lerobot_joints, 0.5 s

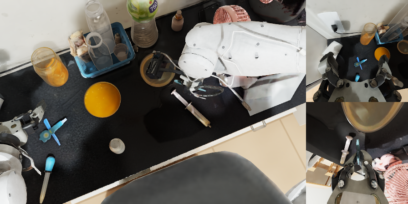R joints -140 54 130 -104 22 5 59, 388 -207 49, -1 0 -100, 72 -69 -1, 8. L joints 70 -54 -85 -135 56 24 -81, 457 234 200, 80 -15 -58, -16 -99 3, 120. Camera 185 -6 887, 23 -9 -97, -38 -93 0
{"right_j1.pos": -139.7, "right_j2.pos": 53.9, "right_j3.pos": 130.0, "right_j4.pos": -104.5, "right_j5.pos": 22.5, "right_j6.pos": 5.2, "right_j7.pos": 58.9, "right_grip.pos": 6, "left_j1.pos": 69.6, "left_j2.pos": -54.5, "left_j3.pos": -85.1, "left_j4.pos": -135.2, "left_j5.pos": 55.7, "left_j6.pos": 23.5, "left_j7.pos": -80.6, "left_grip.pos": 100}

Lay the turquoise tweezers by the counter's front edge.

{"right_j1.pos": -138.5, "right_j2.pos": 57.1, "right_j3.pos": 131.1, "right_j4.pos": -111.6, "right_j5.pos": -1.4, "right_j6.pos": -26.3, "right_j7.pos": 52.9, "right_grip.pos": 0, "left_j1.pos": 69.6, "left_j2.pos": -54.5, "left_j3.pos": -85.1, "left_j4.pos": -135.2, "left_j5.pos": 55.7, "left_j6.pos": 23.5, "left_j7.pos": -80.6, "left_grip.pos": 100}
